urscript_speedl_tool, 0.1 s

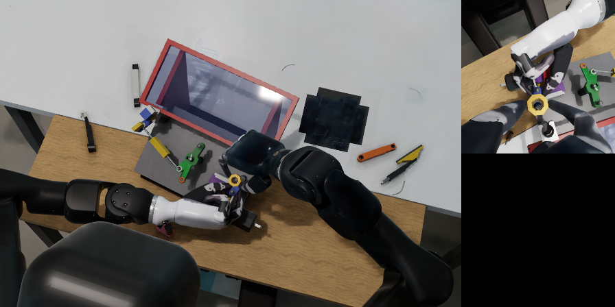R 7 1085 439, -22 97 -6, -73 -12 68, 21, tips 1 90 168, 1 135 181, -12 97 120, -32 101 120, -51 103 119. L 12 1177 458, 64 9 76, 76 8 -65, 12, tips -13 112 155, -13 152 160, 5 116 106, 20 117 104, 41 119 105. Camera 1315, 0 91 41, 100 0 0

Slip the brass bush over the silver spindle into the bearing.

speedl(in_tool([0.000, 0.000, 0.000, 0.00, 0.00, 0.00]), a=5) # right
rq_move(255) # right
set_thumb([0.000, 0.000, 0.000]) # right
set_index([0.000, 0.000, 0.000]) # right
set_middle([0.000, 0.000, 0.000]) # right
set_ring([0.000, 0.000, 0.000]) # right
set_little([0.000, 0.000, 0.000]) # right
speedl(in_tool([0.000, 0.000, 0.000, 0.00, 0.00, 0.00]), a=5) # left
rq_move(255) # left
set_thumb([0.000, 0.000, 0.000]) # left
set_index([0.000, 0.000, 0.000]) # left
set_middle([0.000, 0.000, 0.000]) # left
set_ring([0.000, 0.000, 0.000]) # left
set_little([0.000, 0.000, 0.000]) # left
